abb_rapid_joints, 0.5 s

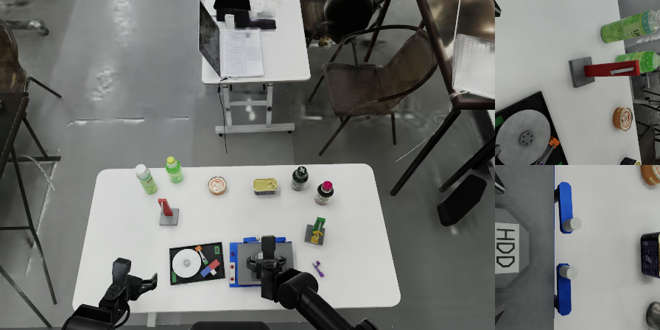R joints -26 -28 53 -91 -72 30 -51, 450 -100 77, 57 3 -82, 4 -100 0, 94. L joints 24 33 10 -121 30 41 -4, 381 321 154, 72 -17 -67, -23 -97 0, 105. Camera 70 -49 1437, 49 2 -87, 3 -100 0
T_ROB_R: MoveAbsJ [-25.5,-27.9,52.5,-91.0,-72.1,30.1,-51.0], vmax, fine, tool0;
T_ROB_R: g_MoveTo 94.4;
T_ROB_L: MoveAbsJ [24.1,32.8,9.8,-121.4,29.7,41.3,-3.8], vmax, fine, tool0;
T_ROB_L: g_MoveTo 105.2;

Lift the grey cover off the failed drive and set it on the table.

T_ROB_R: MoveAbsJ [-25.2,-27.6,52.6,-90.4,-71.5,29.2,-50.7], vmax, fine, tool0;
T_ROB_R: g_MoveTo 54.1;
